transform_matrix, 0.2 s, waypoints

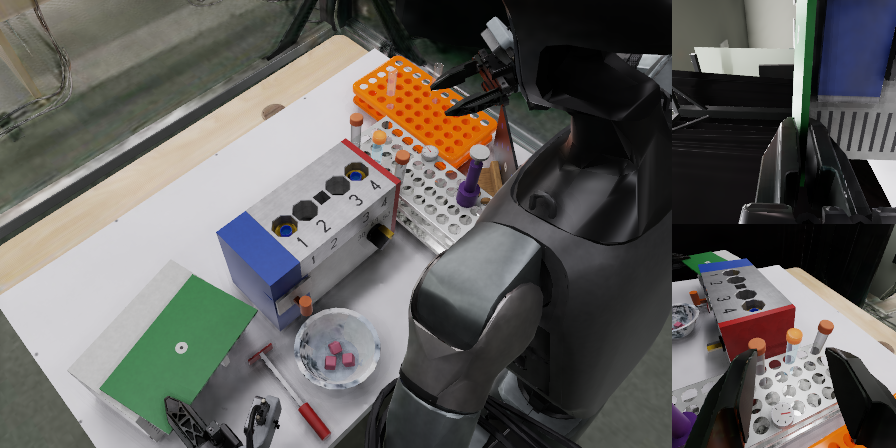R 267 -163 189, 40 89 -24, 91 -41 -1, 45. L 193 360 102, 100 5 -1, -1 0 -100, 4. Camera -75 345 773, 41 -36 -84, -66 -75 0
right matrix: 0.109 0.911 0.397 0.267 0.209 -0.412 0.887 -0.163 0.972 -0.013 -0.235 0.189; gripper: 0.045
left matrix: 0.048 -0.014 0.999 0.193 -0.999 0.004 0.048 0.360 -0.005 -1.000 -0.014 0.102; gripper: 0.004

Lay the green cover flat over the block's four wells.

right matrix: 0.109 0.911 0.397 0.267 0.211 -0.411 0.887 -0.163 0.971 -0.013 -0.237 0.189
left matrix: 0.018 0.004 1.000 0.191 -0.999 -0.044 0.018 0.346 0.045 -0.999 0.004 0.144; gripper: 0.000
